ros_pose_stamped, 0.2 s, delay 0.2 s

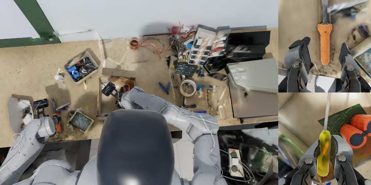R 405 92 92, 22 32 -92, 83 -56 0, 17. L 287 439 59, 35 14 -93, 36 -93 0, 48. Camera 68 -15 1306, 31 1 -95, 7 -100 1
right_pose: {position: {x: 0.4050, y: 0.0916, z: 0.0920}, orientation: {x: -0.865, y: -0.462, z: -0.174, w: 0.092}}
right_gripper: {position: 0.0171}
left_pose: {position: {x: 0.2873, y: 0.4392, z: 0.0592}, orientation: {x: -0.965, y: -0.181, z: -0.187, w: 0.035}}
left_gripper: {position: 0.0480}

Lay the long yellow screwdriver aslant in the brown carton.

right_pose: {position: {x: 0.4021, y: 0.0898, z: 0.0333}, orientation: {x: -0.866, y: -0.461, z: -0.169, w: 0.091}}
right_gripper: {position: 0.0000}
left_pose: {position: {x: 0.2871, y: 0.4393, z: 0.0592}, orientation: {x: -0.965, y: -0.181, z: -0.187, w: 0.035}}
left_gripper: {position: 0.0483}
